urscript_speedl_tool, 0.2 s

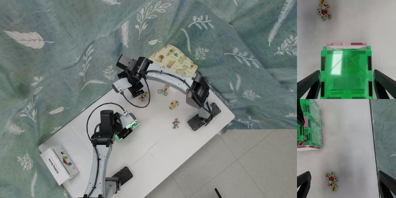R -109 933 206, -39 87 -30, -59 2 81, 98. L -117 976 39, 38 87 31, 65 -1 -76, 76. Camera 1091, 0 99 16, 100 0 0

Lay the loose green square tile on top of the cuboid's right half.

speedl(in_tool([0.000, 0.000, 0.000, 0.00, 0.00, 0.00]), a=5) # right
rq_move(0) # right
speedl(in_tool([0.007, -0.001, 0.027, 0.00, 0.00, 0.00]), a=5) # left
rq_move(73) # left
